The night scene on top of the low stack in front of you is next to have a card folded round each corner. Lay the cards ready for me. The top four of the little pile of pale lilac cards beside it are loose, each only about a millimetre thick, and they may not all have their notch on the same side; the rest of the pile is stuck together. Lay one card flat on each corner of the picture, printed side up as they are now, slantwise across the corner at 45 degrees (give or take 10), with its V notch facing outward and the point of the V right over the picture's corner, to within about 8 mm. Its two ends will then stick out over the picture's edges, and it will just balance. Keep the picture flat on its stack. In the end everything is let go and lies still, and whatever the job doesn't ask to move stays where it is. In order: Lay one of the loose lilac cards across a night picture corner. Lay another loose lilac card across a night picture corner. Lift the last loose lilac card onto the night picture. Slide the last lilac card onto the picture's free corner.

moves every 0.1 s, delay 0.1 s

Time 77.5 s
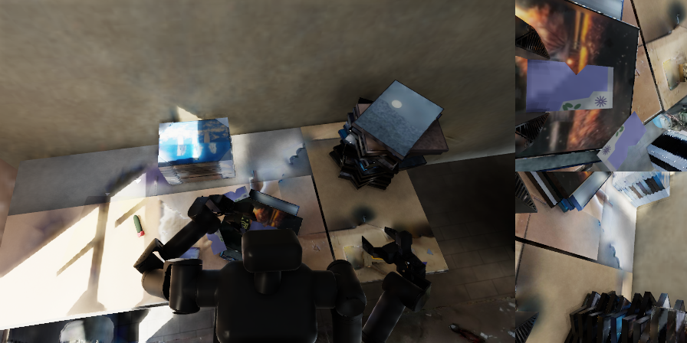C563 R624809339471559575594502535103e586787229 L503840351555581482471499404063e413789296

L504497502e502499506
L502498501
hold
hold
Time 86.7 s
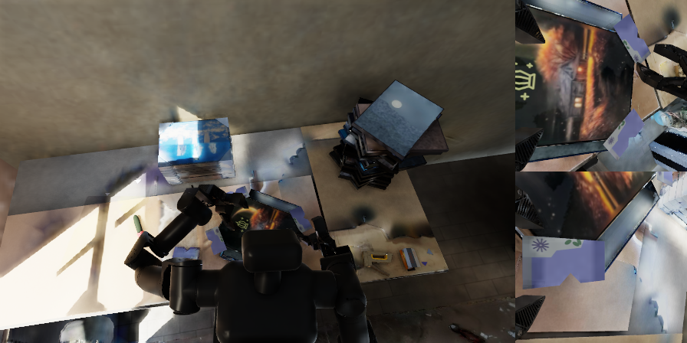C563 R564852355476576560592498539077e587791235 L493827355554582482469499405093e407782299

hold
R500498500 L495496500
R500497500 L490493499
R500496500 L488491500
R500497500e510498503 L488492499
R501496500e512498503 L488492499e487487498
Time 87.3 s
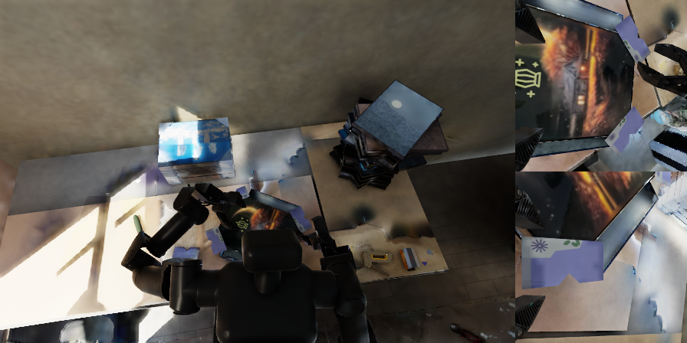C563 R564851355475576560592499539077e587791235 L490824355554582482469499405093e405780298

R503496500 L487492499e485485498
R502496501 L486492501
R501498501 L492495501
R518482502500500500517 L477484498
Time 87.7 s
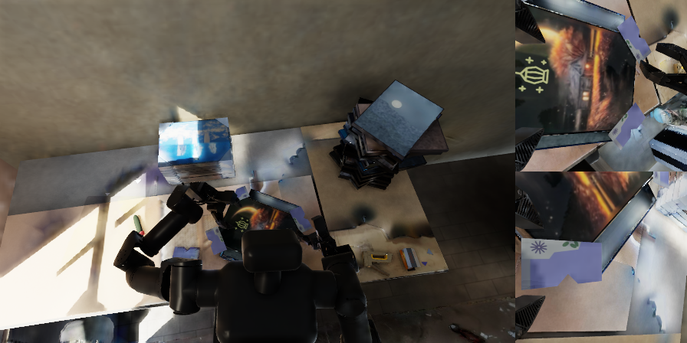C563 R564850355475576560592499539077e590790236 L485820355554582482469499405093e400775297

R535466503500500500517e523492504 L460472495
R547458506501501498514e527490505 L449468497
R547459505501501498506 L449469496e469456480
R529474504 L469483497e480468488
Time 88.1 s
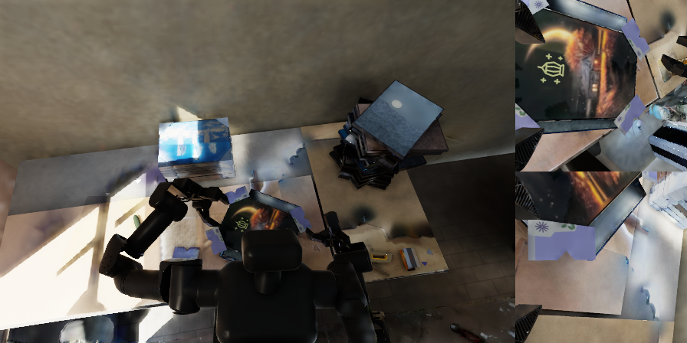C563 R576838355474576559592500540094e597788237 L471808354556581481468500405093e392767293

R512491503 L485498501
L499502499
hold
hold
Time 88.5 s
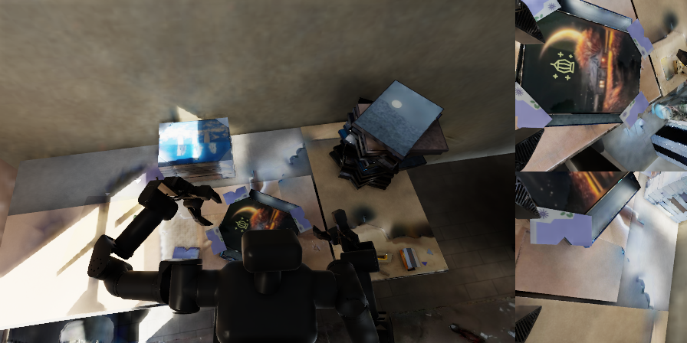C563 R581833355476576560592499539094e599787237 L465806354554582482469500405093e388760291

hold
hold
hold
hold
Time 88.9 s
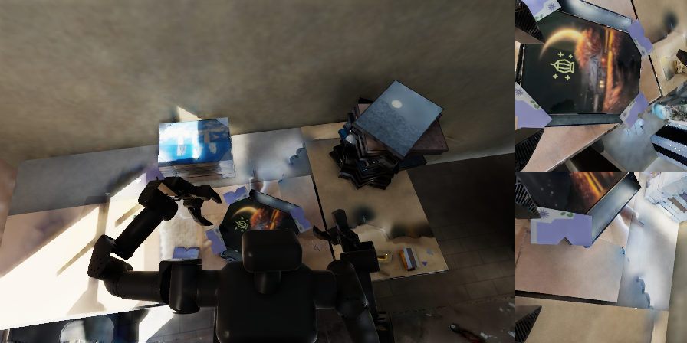C563 R581833355476576560592499539094e599787237 L465806354554582482469500405093e388760291

hold
hold
hold
hold
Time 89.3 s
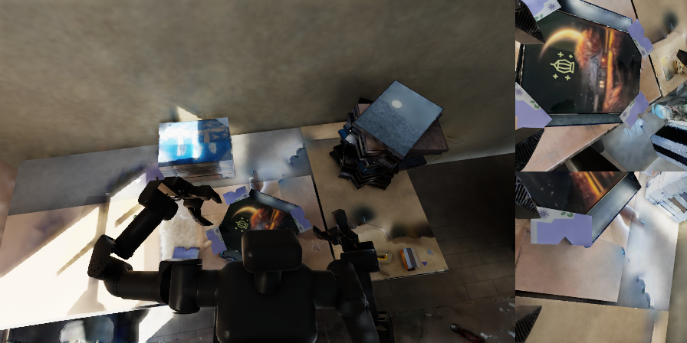C563 R581833355476576560592499539094e599787237 L465806354554582482469500405093e388760291

hold
hold
hold
hold
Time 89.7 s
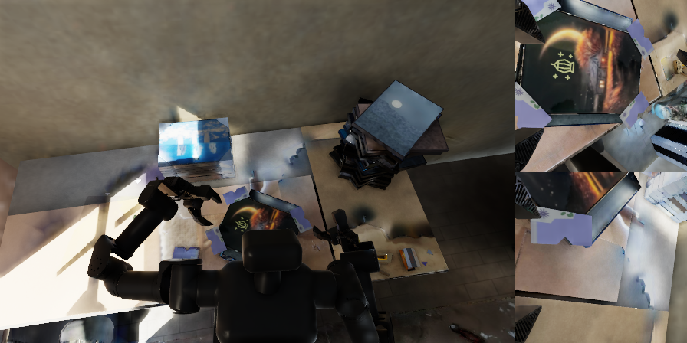C563 R581833355476576560592499539094e599787237 L465806354554582482469499405093e388760291

done
